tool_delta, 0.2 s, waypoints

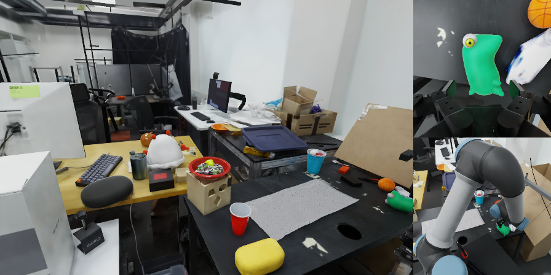R 858 481 685, 0 100 0, 85 0 53, 79. Camera 579, 0 34 94, 100 -1 0

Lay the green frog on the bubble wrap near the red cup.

R500501502499501500501
